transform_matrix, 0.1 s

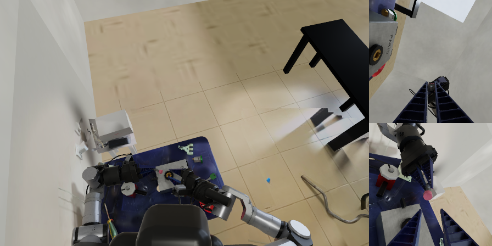R 345 17 239, 43 84 -34, 78 -16 60, 34. L 378 96 210, 24 -97 0, 40 10 91, 13. Camera 73 -40 1272, 46 0 -89, 1 -100 1
right matrix: -0.448 0.783 0.432 0.345 0.525 -0.162 0.836 0.017 0.724 0.601 -0.338 0.239; gripper: 0.034
left matrix: 0.881 0.404 0.244 0.378 0.220 0.104 -0.970 0.096 -0.418 0.909 0.002 0.210; gripper: 0.013

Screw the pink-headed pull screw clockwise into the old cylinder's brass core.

right matrix: -0.475 0.775 0.416 0.343 0.519 -0.135 0.844 0.022 0.710 0.617 -0.338 0.241
left matrix: 0.875 0.418 0.243 0.375 0.206 0.133 -0.970 0.095 -0.438 0.898 0.030 0.211; gripper: 0.000
